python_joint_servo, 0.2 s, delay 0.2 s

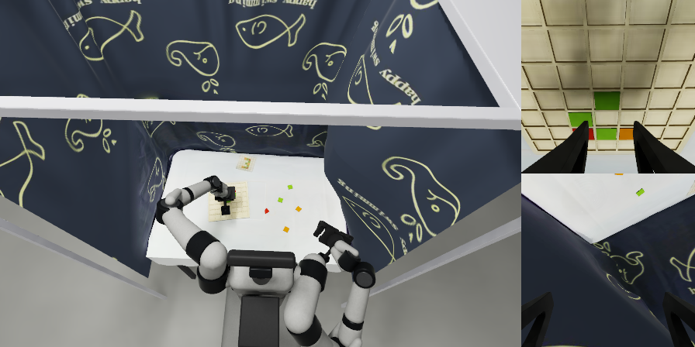R joints -161 162 -125 -141 -47 -69 -69, 195 -261 319, 75 -2 -66, 33 88 35, 89. L joints -68 42 -88 -80 -53 -30 -37, 451 196 52, 19 3 -98, -12 99 1, 36. Camera -189 -9 1337, 53 2 -85, 3 -100 -1
right.servo_j([-2.816, 2.834, -2.190, -2.462, -0.829, -1.199, -1.210])
right.gripper.move(0.089)
left.servo_j([-1.186, 0.735, -1.544, -1.392, -0.919, -0.524, -0.645])
left.gripper.move(0.036)

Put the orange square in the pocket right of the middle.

left.servo_j([-1.187, 0.730, -1.539, -1.390, -0.916, -0.527, -0.645])
left.gripper.move(0.037)
